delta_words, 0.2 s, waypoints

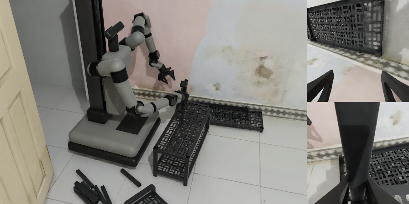R 213 1163 1795, 33 35 88, 92 7 -38, 22. L 129 1167 1988, 56 81 -17, -78 58 24, 66. Camera 1451, 0 56 83, 100 0 0

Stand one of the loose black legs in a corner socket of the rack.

R left 2 down 7 tipright 2 close 14 L right 0 tipleft 1 close 1
